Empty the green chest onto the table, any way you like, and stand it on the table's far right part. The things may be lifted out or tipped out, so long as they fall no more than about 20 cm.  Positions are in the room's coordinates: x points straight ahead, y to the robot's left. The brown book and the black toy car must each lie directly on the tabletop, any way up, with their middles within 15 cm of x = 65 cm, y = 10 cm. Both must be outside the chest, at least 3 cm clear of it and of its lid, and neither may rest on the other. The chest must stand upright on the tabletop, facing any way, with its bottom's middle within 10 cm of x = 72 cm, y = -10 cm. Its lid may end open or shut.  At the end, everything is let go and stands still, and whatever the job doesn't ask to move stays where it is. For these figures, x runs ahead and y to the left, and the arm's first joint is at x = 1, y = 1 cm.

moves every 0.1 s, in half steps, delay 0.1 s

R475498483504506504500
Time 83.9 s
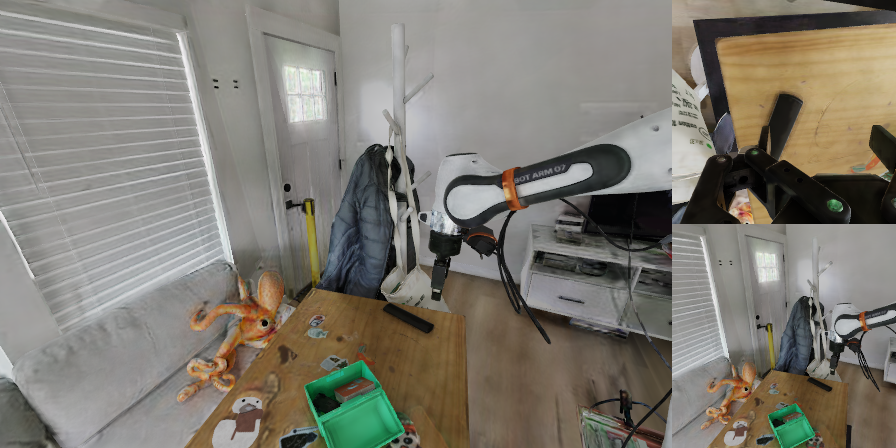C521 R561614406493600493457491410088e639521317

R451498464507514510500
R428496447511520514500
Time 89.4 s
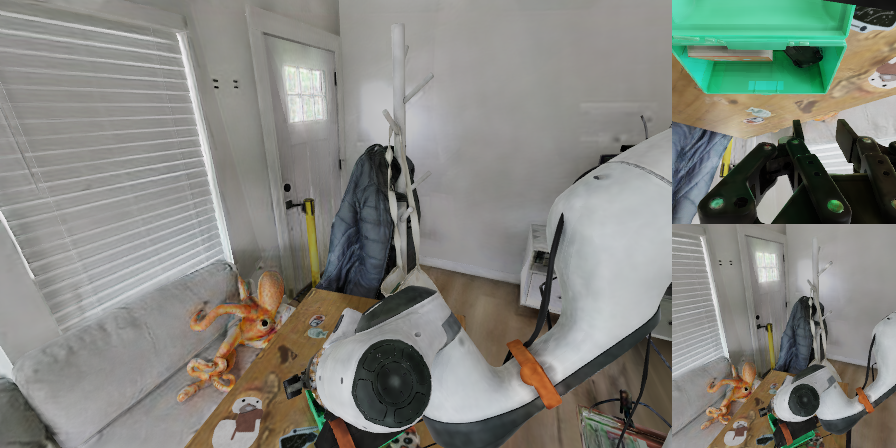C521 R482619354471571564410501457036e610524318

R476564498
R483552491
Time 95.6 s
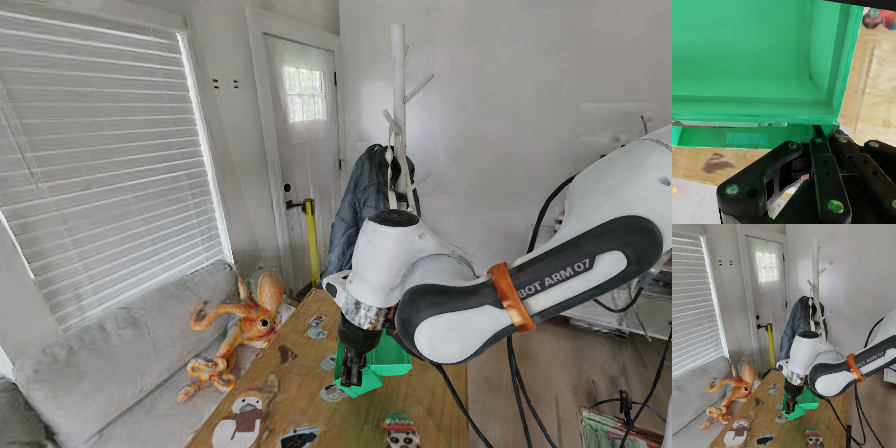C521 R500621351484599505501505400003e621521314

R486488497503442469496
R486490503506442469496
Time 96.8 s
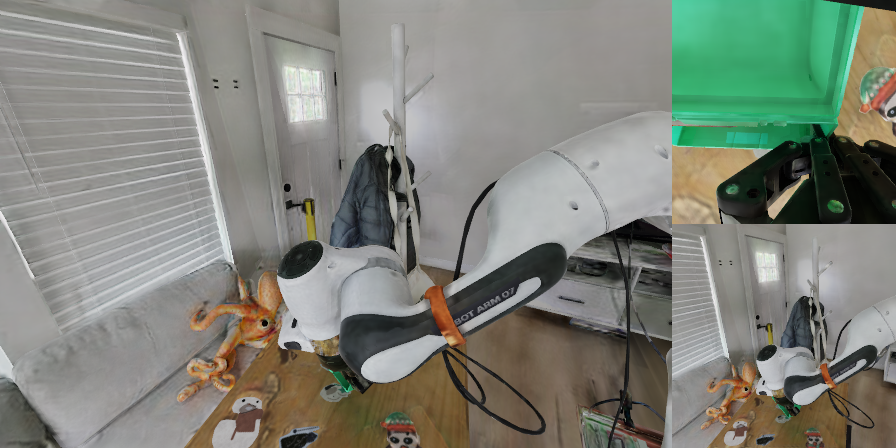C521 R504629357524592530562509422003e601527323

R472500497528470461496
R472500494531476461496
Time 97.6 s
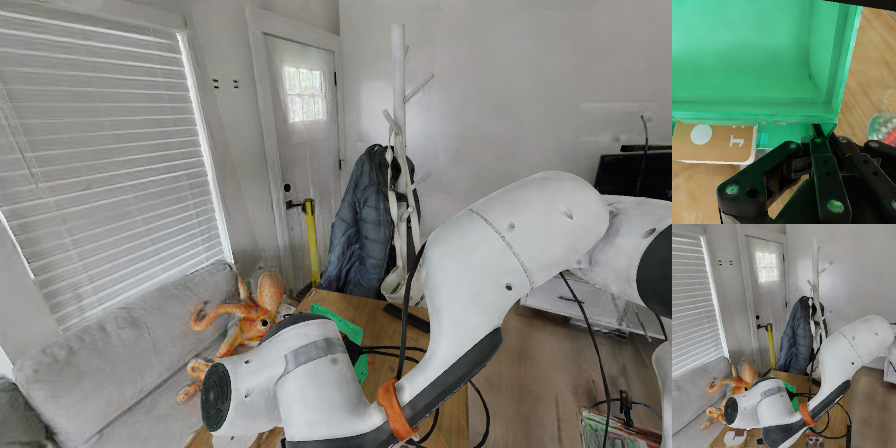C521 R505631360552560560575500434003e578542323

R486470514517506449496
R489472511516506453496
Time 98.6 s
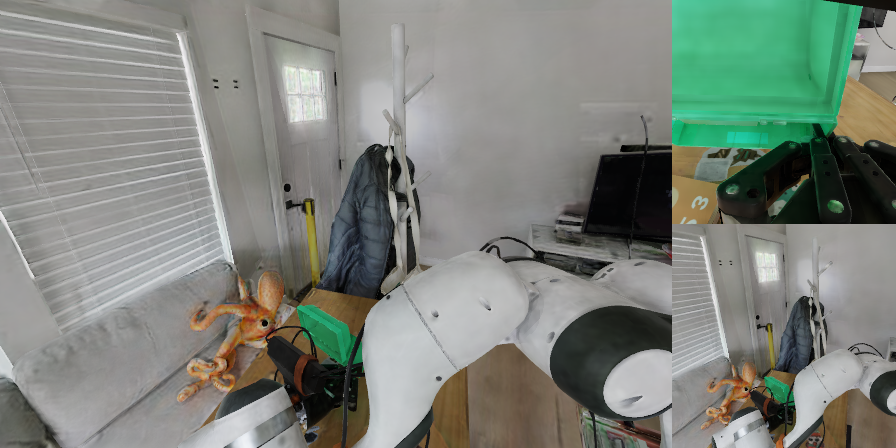C521 R507629367569522569571492430004e563561319

R492480486494504491496
R492480486493504493496
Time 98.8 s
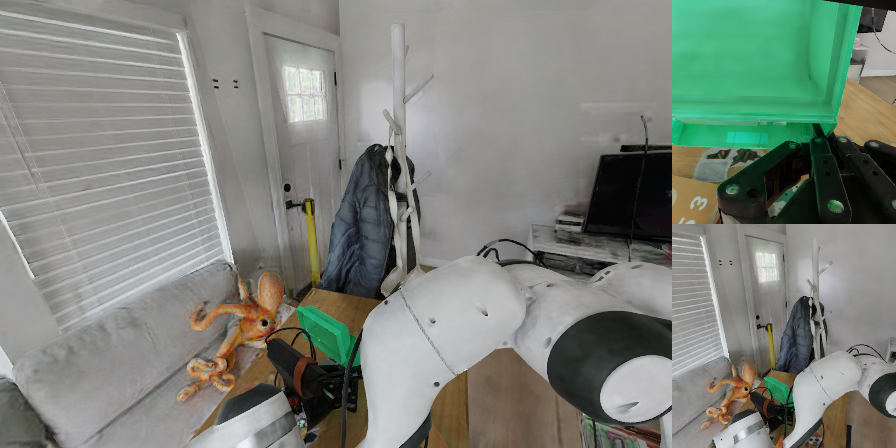C521 R507629367570521568571492430004e562561319

R492480486493504493496
R490486487493502496496
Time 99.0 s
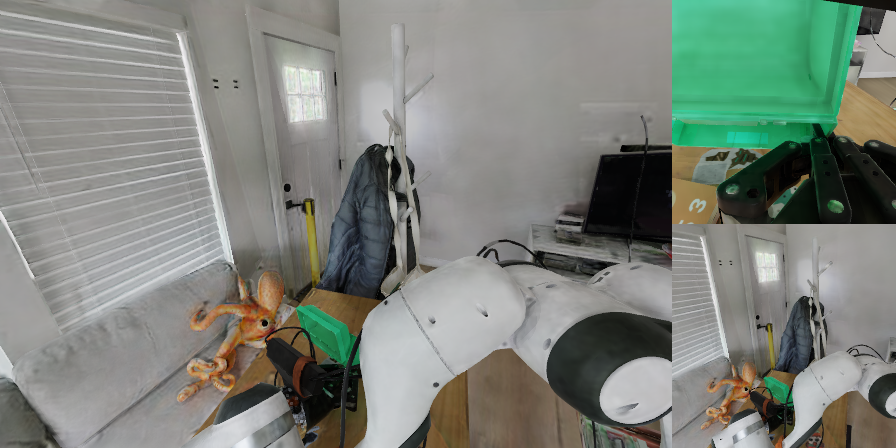C521 R507628367570521568571490430004e562562319

R490492490
R494498494
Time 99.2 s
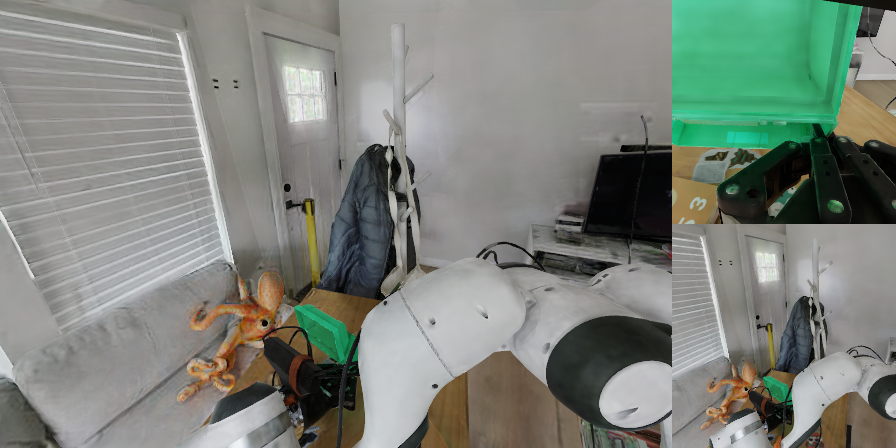C521 R506626366571521568570488430004e562562318

hold
hold
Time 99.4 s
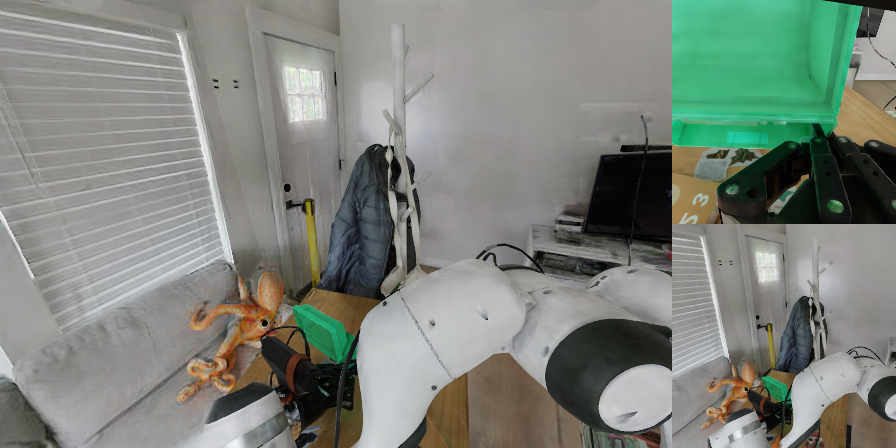C521 R506626366571521567570488430004e561563318

hold
hold
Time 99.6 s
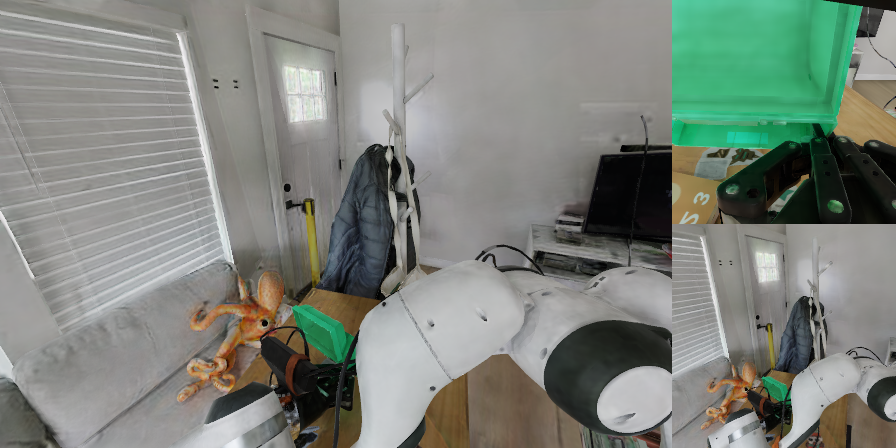C521 R506626366571521567570488430004e561563318

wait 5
R501488501489502514496
R500476503479504524496
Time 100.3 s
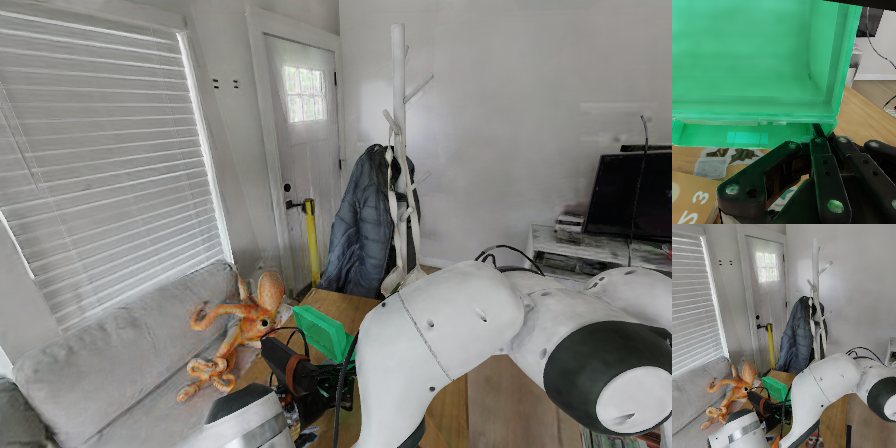C521 R506627365571524566570487429004e562562319

R496466510470506535496
R493456516467508544496
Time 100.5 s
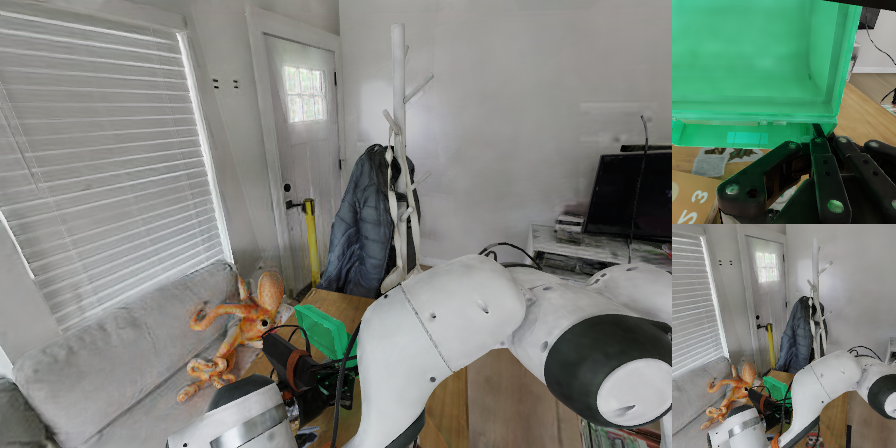C521 R505625366571534562569487428004e564559321

R491456523467510547496
R494462525467510547496
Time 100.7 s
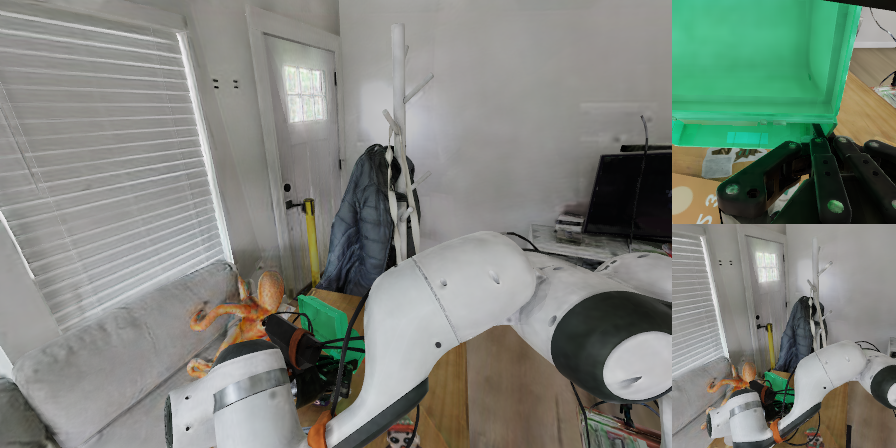C521 R504622367569544557568488427003e567555323

R494470528469512545496
R493478530470512544496
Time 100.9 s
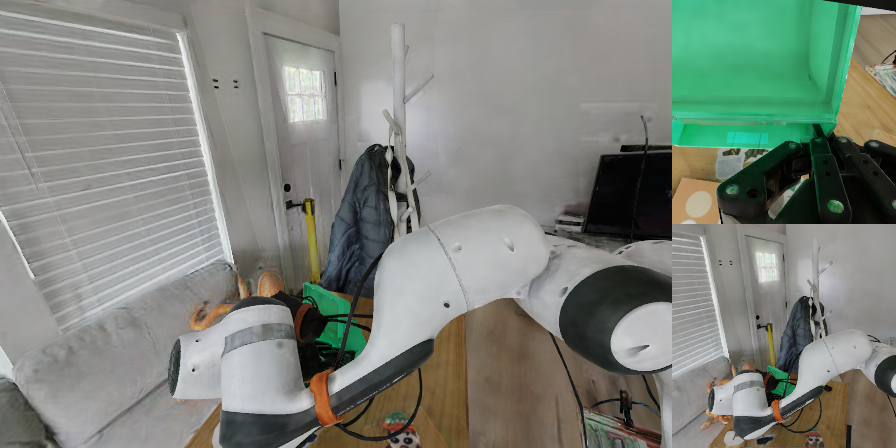C521 R503619369566557550566489425003e571551326

R490482532473514544496
R487484532474516542496
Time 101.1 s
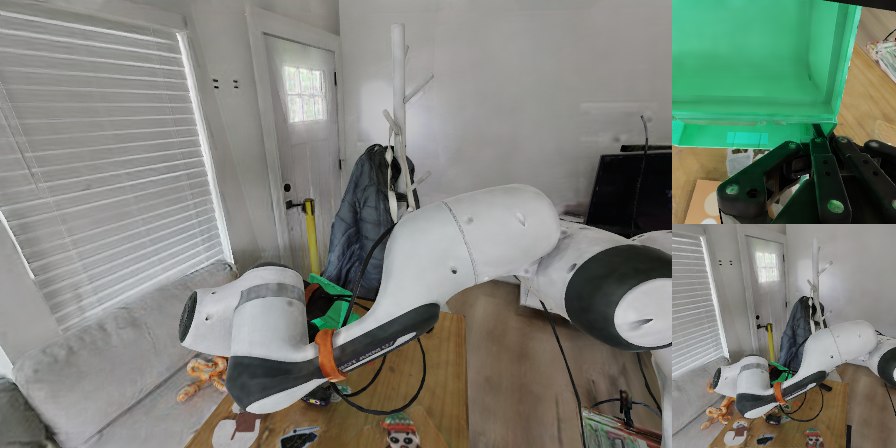C521 R502617372560569540562491422003e575547329

R484486535477518542496
R483488537477518542496
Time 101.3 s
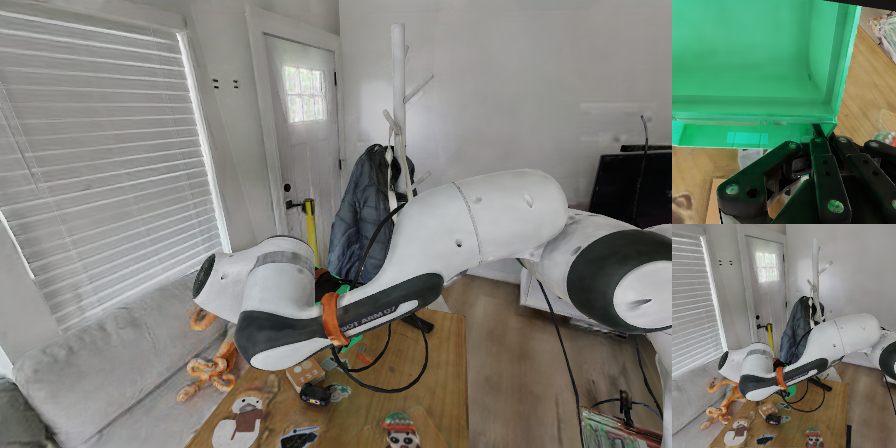C521 R501616374556576534560491420003e577545331

R480490537479520544496
R480492539481522544496
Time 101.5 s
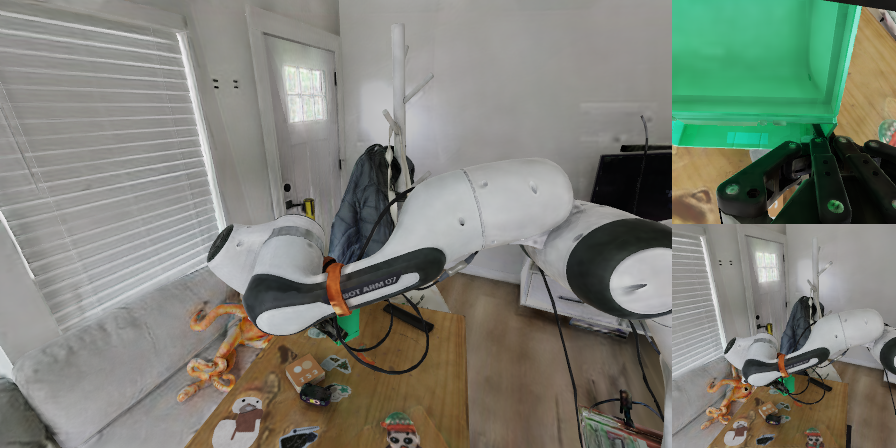C521 R499615378549583526556492417003e580543334

R480494539483524545496
R480496539484526544496
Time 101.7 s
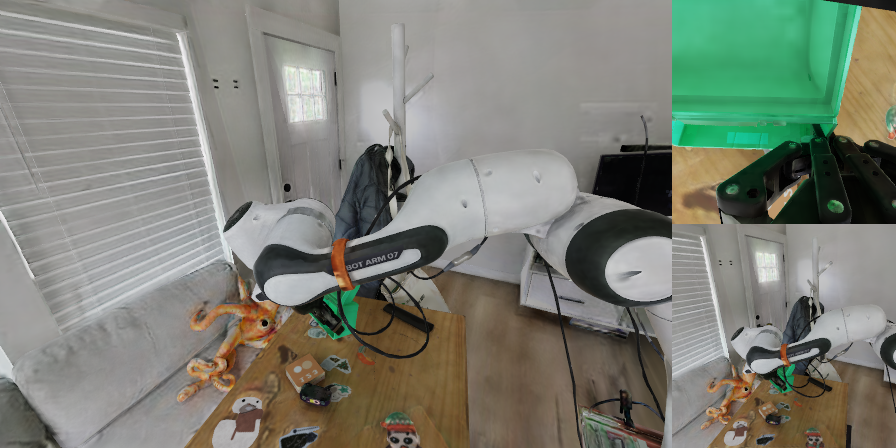C521 R496614381541589518552493415003e583541336

R480498539486528545496
R481500541487530544496
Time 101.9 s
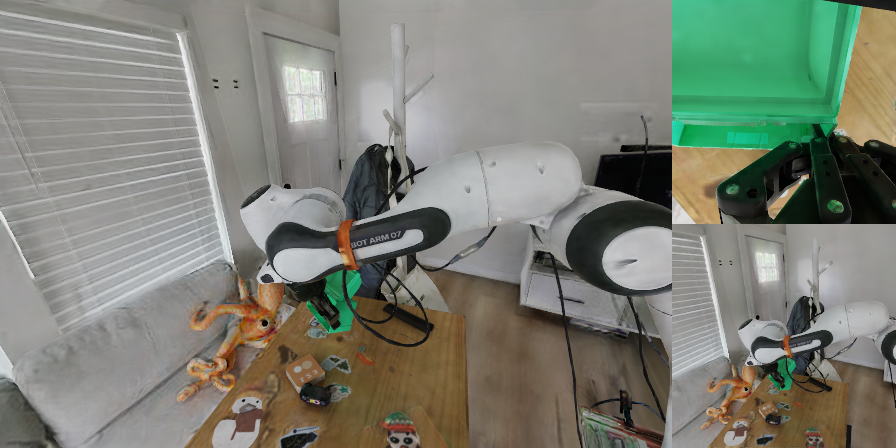C521 R494613384532594511547494412003e586540338

R484504541490532544496
R484506541491534542496
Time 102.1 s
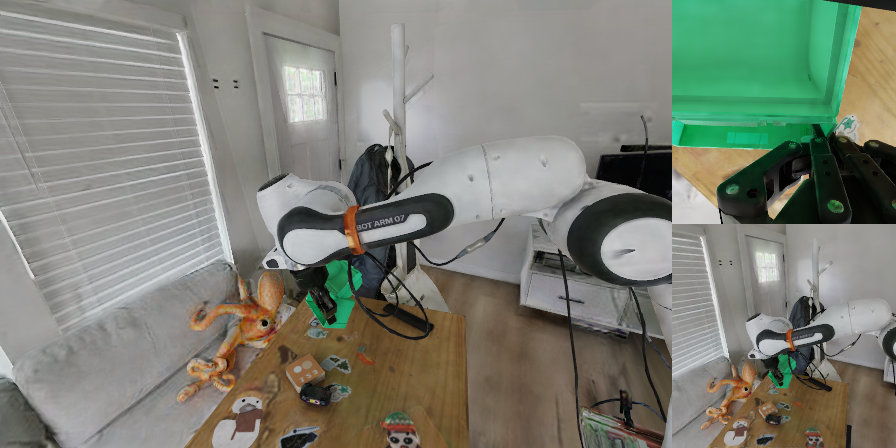C521 R492613388521598504541495409003e588538340

R487508541493534544496
R487510541493534544496
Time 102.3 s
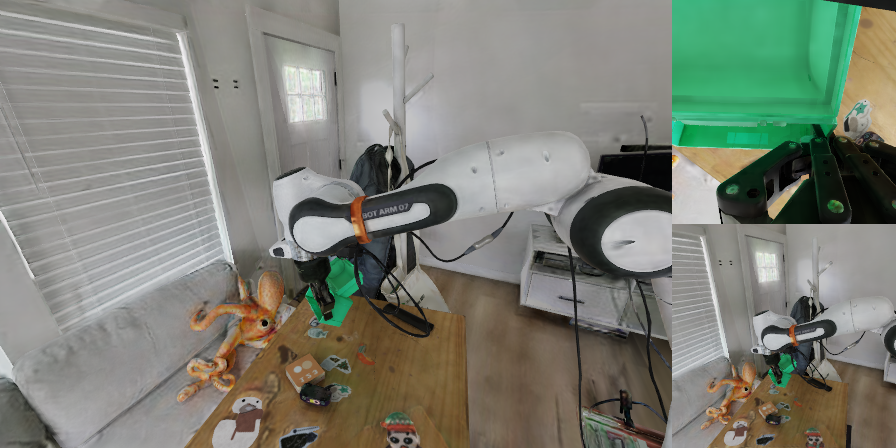C521 R489614391511599500534496406003e591537341

R490512541494536542496
R493512538497536542496
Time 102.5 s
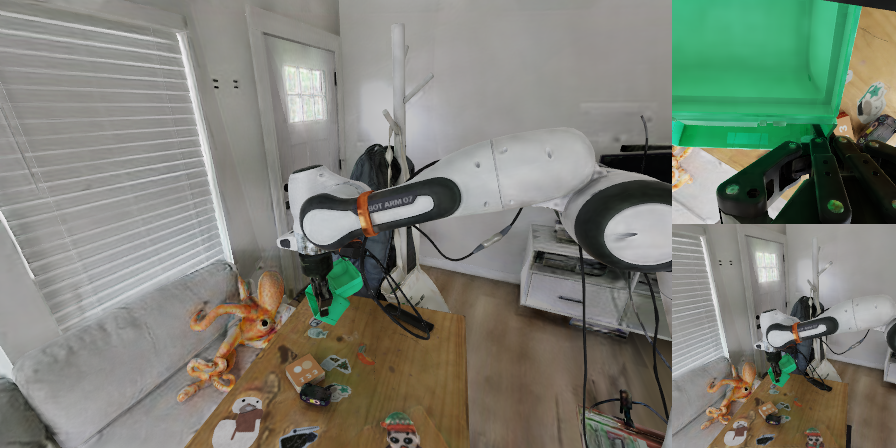C521 R487614395499600496527497404003e594536342

R494512537498536541496
R496512535500536542496
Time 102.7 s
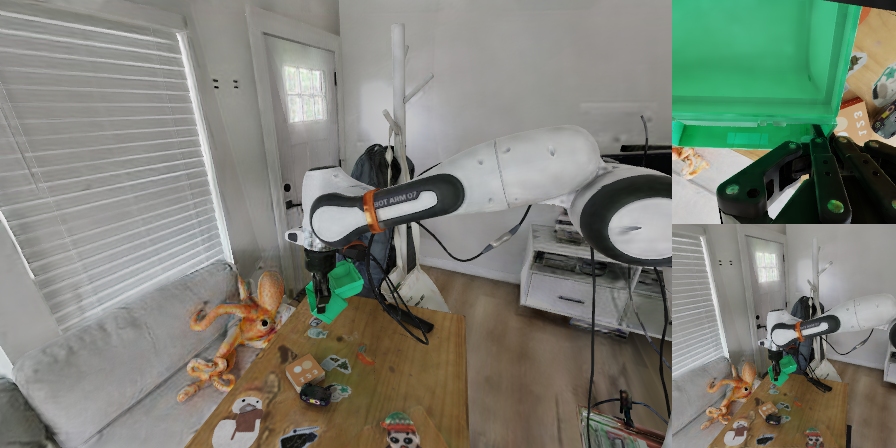C521 R484615398488599495519498402003e597534342

R498516535501538541496
R501518535501538541496
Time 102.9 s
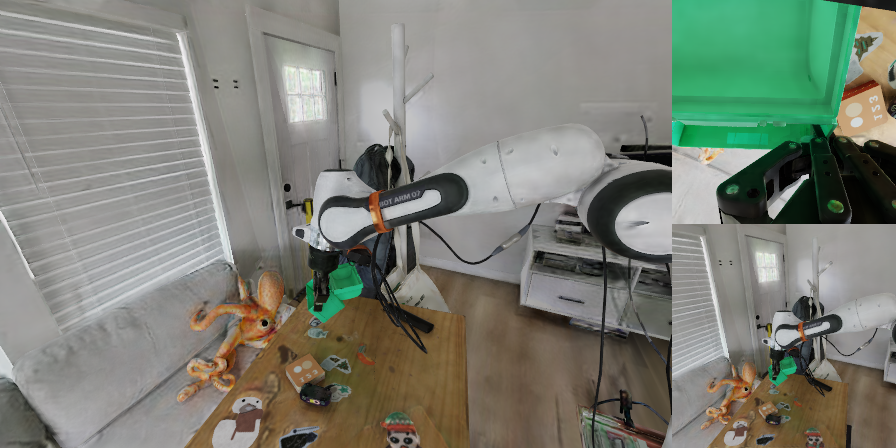C521 R482616401477597496511498401003e599533341

R504522533504538541496
R505524531504538541496
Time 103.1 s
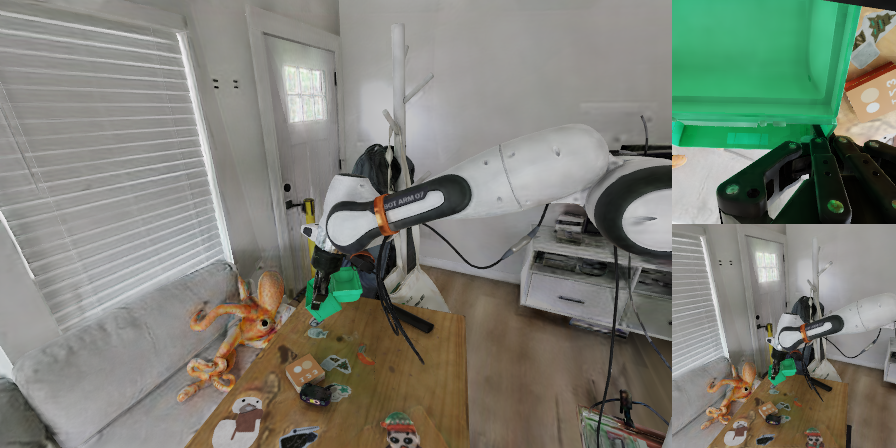C521 R479618405463593499499498400003e601532341

R508526528508538540496
R511526526508536540496
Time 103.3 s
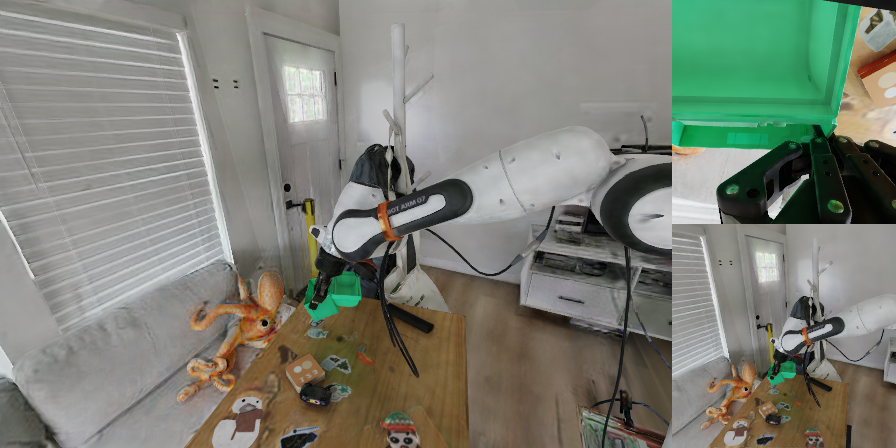C521 R478619407456590502492498400003e602531340

R513528524513534538496
R514528523514534537496
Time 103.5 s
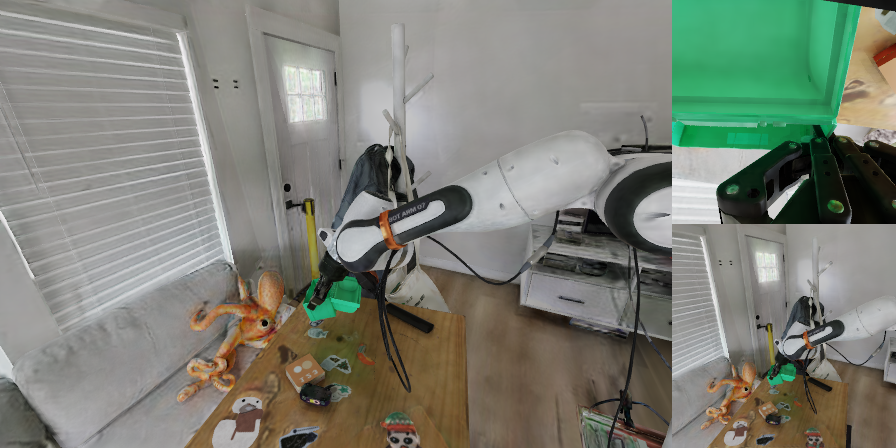C521 R476622410444583509480497402003e602531340

R517534523515532533496
R515538521515528527496
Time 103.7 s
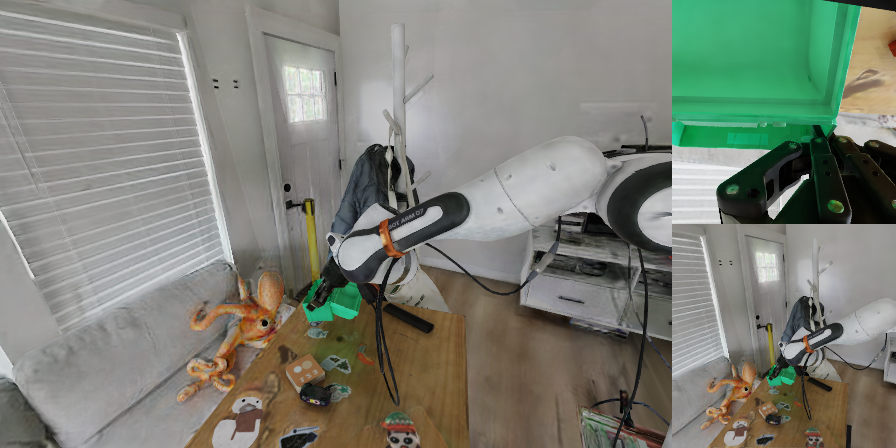C521 R476623411439578514474497404003e602531340

R514542523515522521496
R513534521513514513496
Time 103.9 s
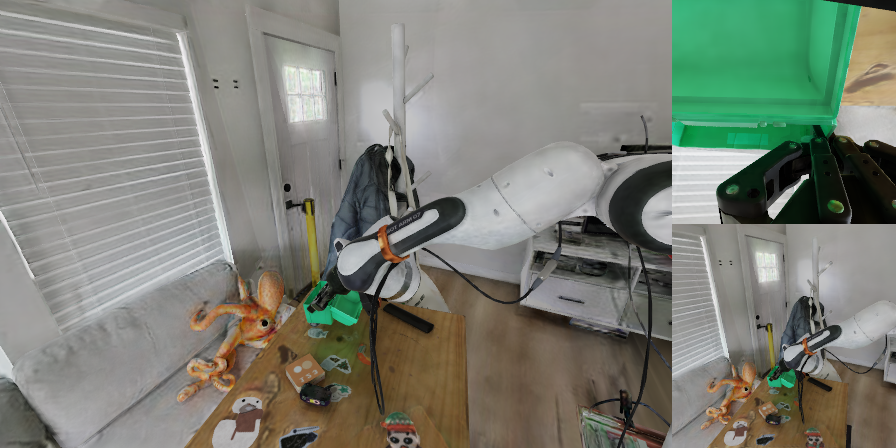C521 R476625411435573520468497405003e601532341

R513532521510508504496
R513528518508504500496
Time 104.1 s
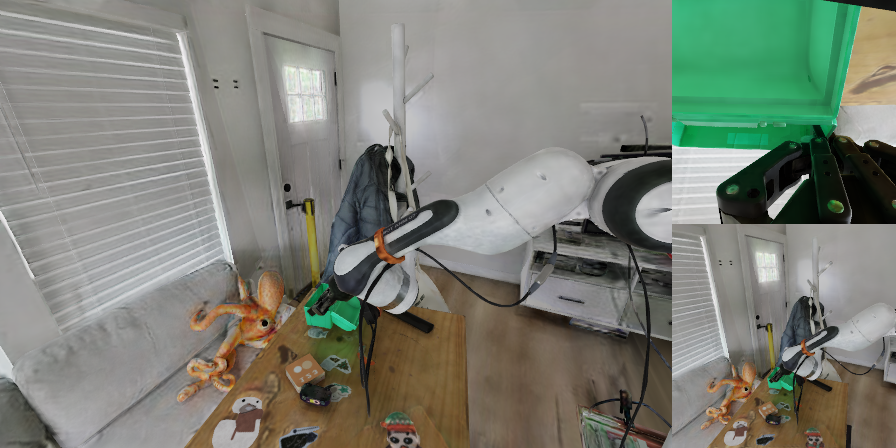C521 R477628412434571522465497406003e601533344

R510524516508502500496
R506524511508502500496
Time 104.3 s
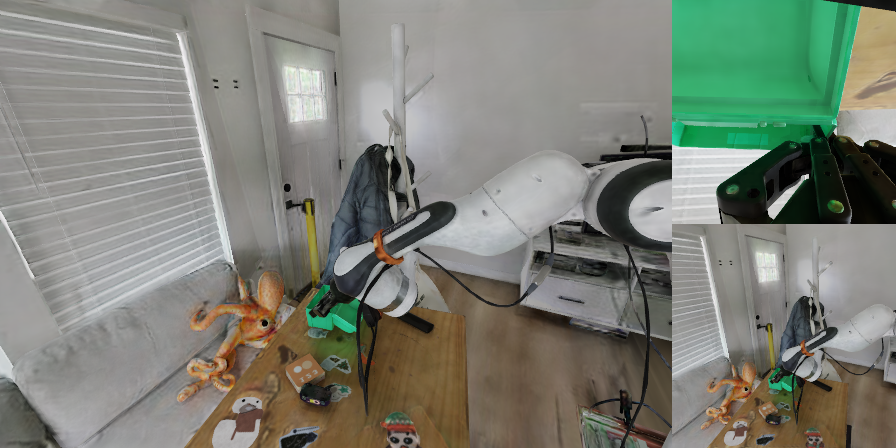C521 R477629413434571523465497407003e601533345

R506520511507500499496
R504522513507500499496
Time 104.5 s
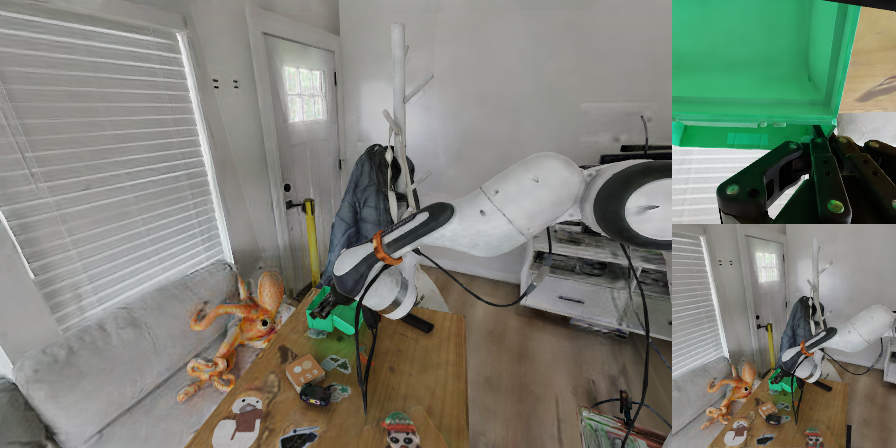C521 R477630412434571523465497406003e601534346

R506522514507500499496
R507518513507502499496
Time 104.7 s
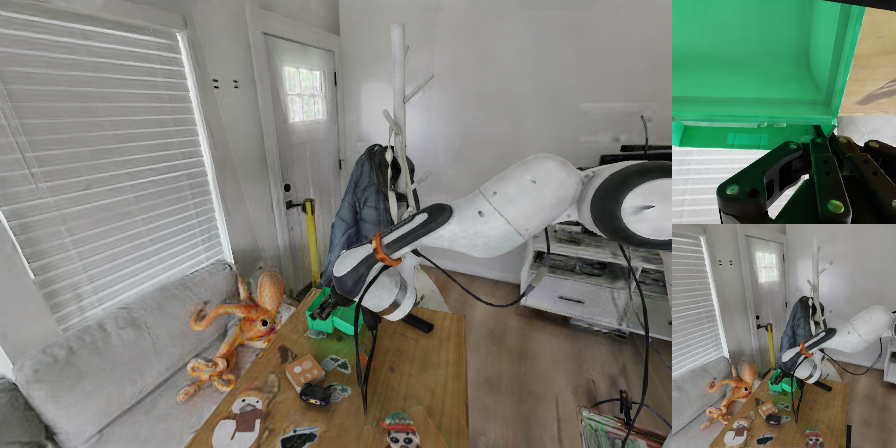C521 R477631413433571523465497406003e601534347

R507518513507502499496
R508516511506502497496
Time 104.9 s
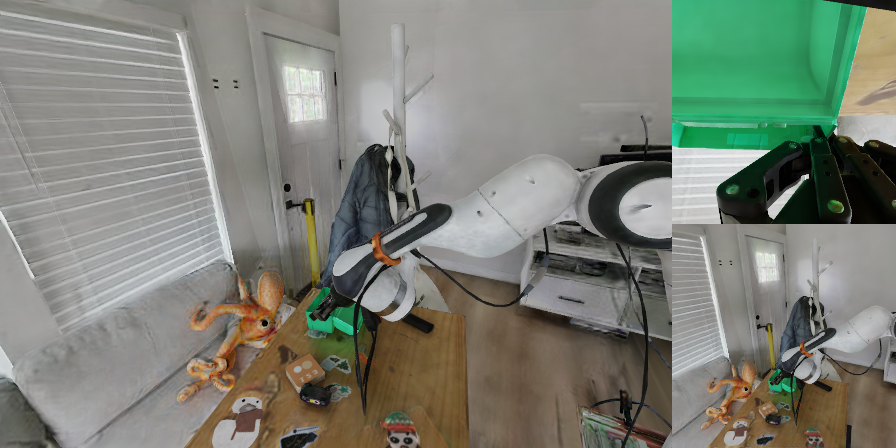C521 R477631413433571523465498406004e601535347

R508516511
R508516511
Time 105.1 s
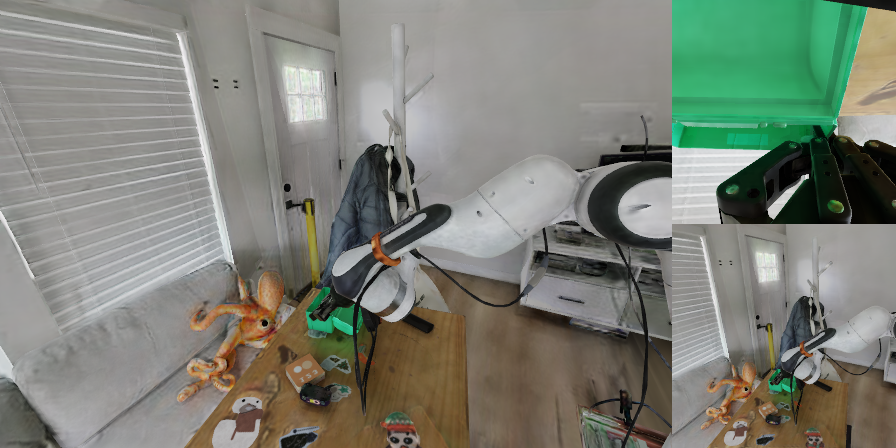C521 R477631413433571523465498406004e601535347

R508516511
R507516510
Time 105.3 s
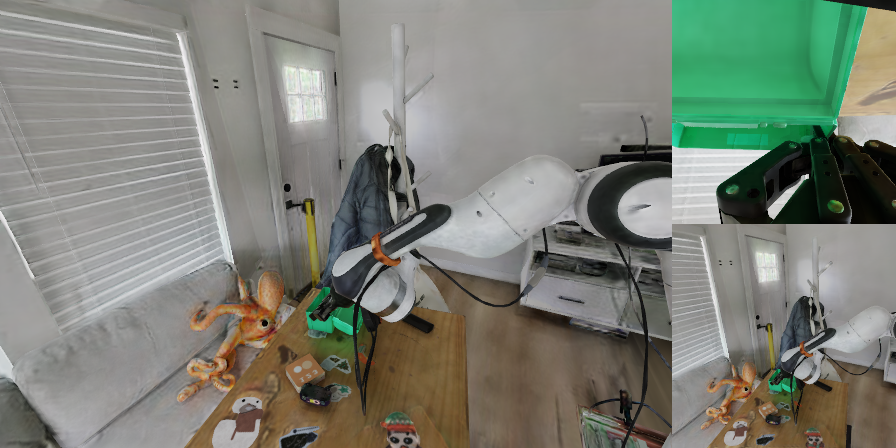C521 R477632413434571524465499406004e601535348

R507514507
R504510504
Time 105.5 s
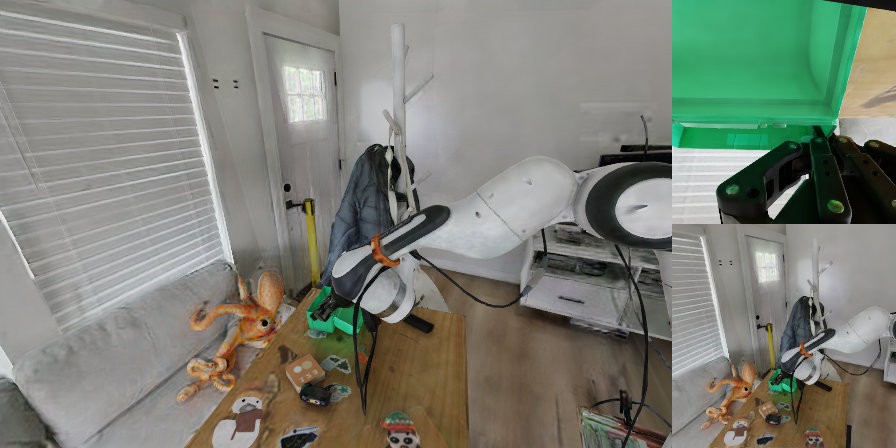C521 R477632414434571525465500407004e600535348

R503508500
R503508500
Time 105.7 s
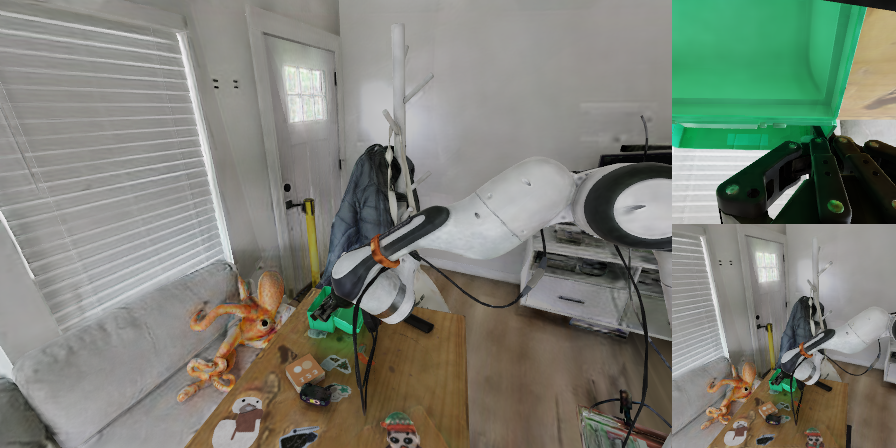C521 R477632414434571526464501407004e600535348

R503506500
R503506500
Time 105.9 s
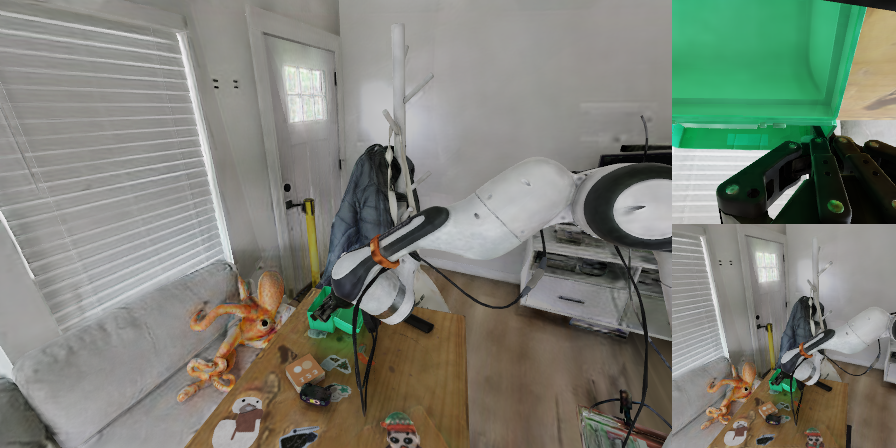C521 R477632414434571526464501407004e600535348

R503506500
R503506500
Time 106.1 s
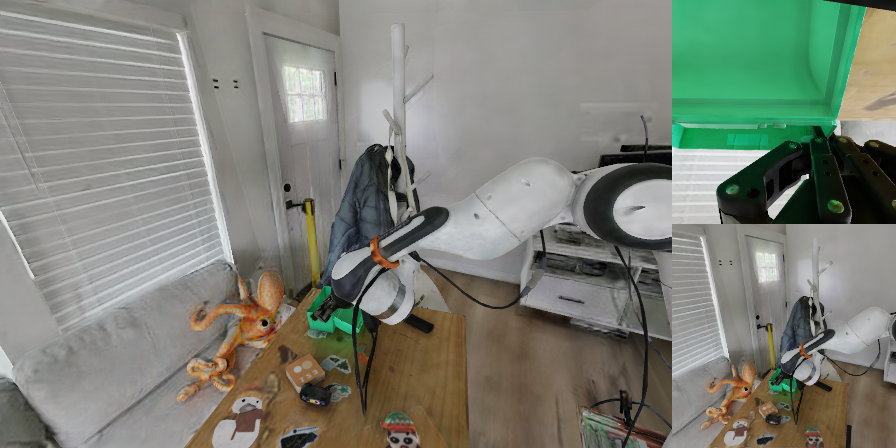C521 R477632414434571526464501407004e600535348

R503506500
R503506500
R503504500
R503504500
R503504500
R501504499
R501504499
R501504499
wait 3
R501504499499500501532
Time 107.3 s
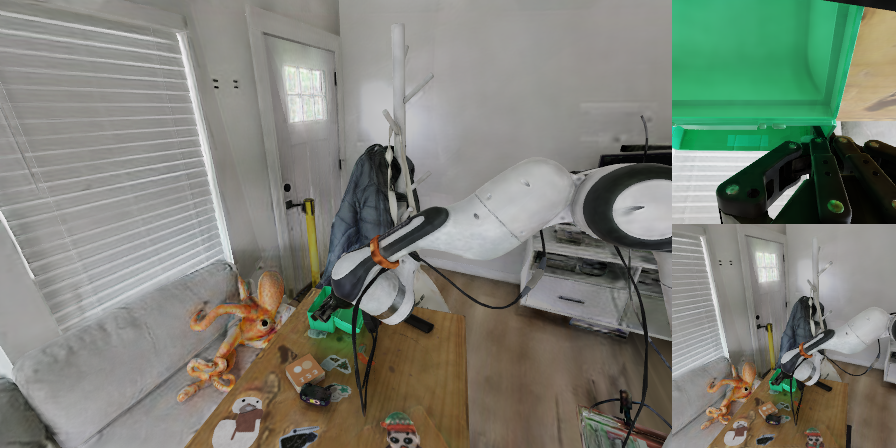C521 R478633414434571526464501407004e600535348

R501504499499500501532
R501500499500498500530
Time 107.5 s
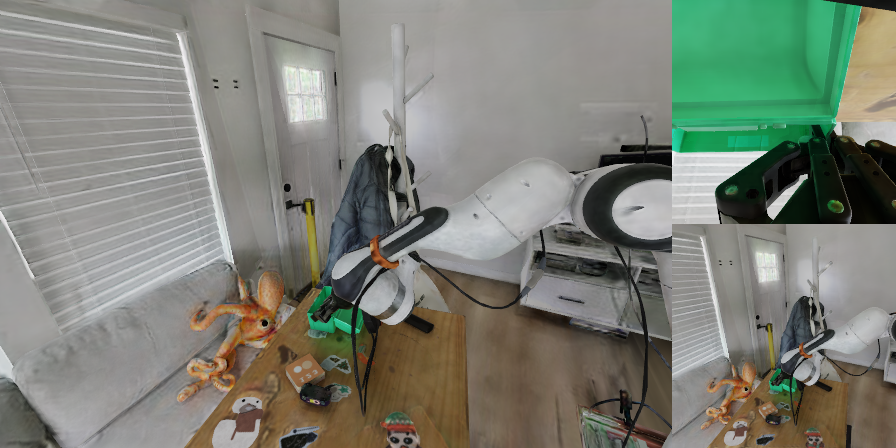C521 R479636415435572525463498407019e600536349

R494484497504496501521
R489470494506496503512
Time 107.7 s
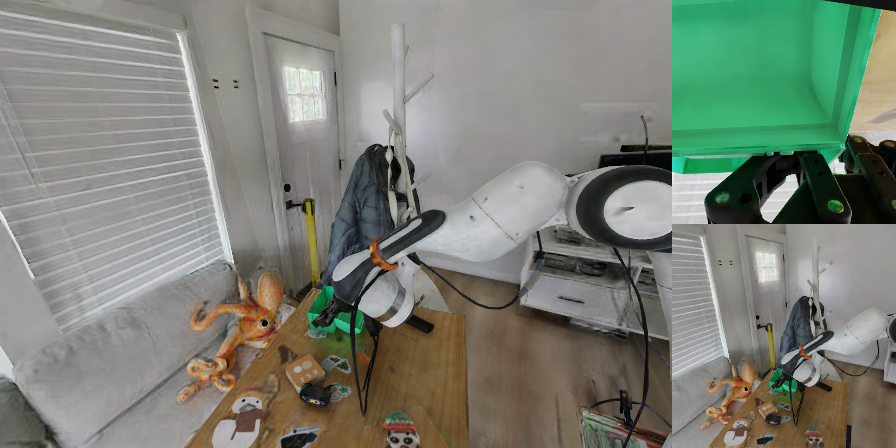C521 R479637415435572525463498407034e600536350

R489470494506496503500
R494476497
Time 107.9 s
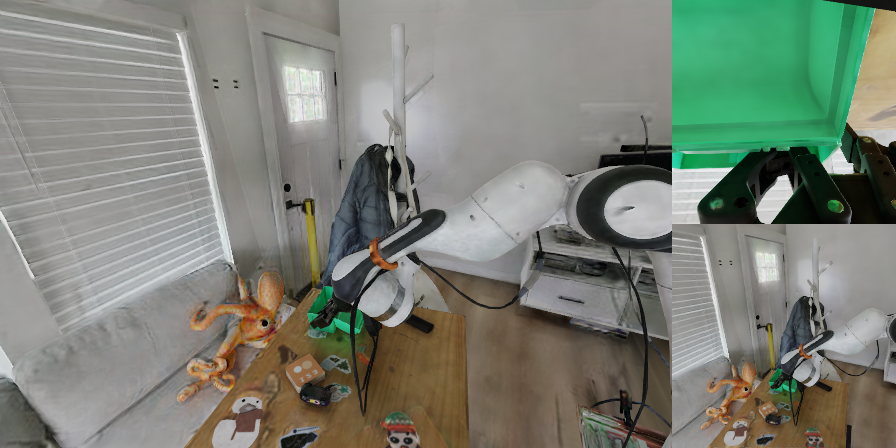C521 R478635414434571525464499407036e600536350

R503484500
R506490500
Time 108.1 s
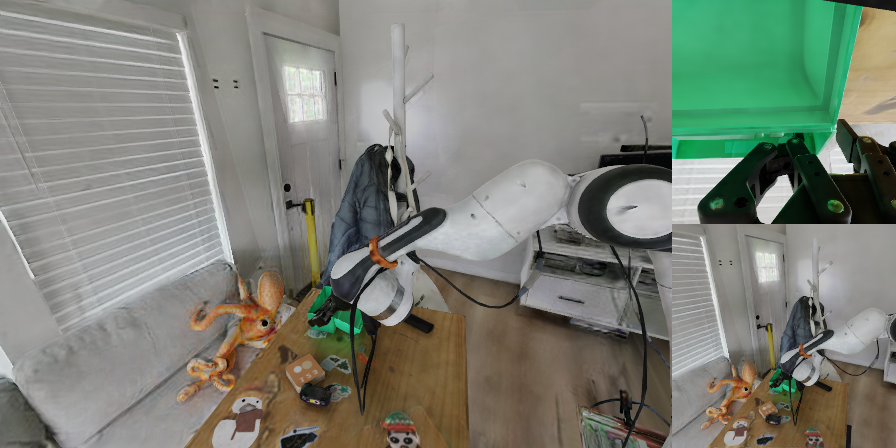C521 R477633414434570525464500407036e600536349

R506496500
R506502497
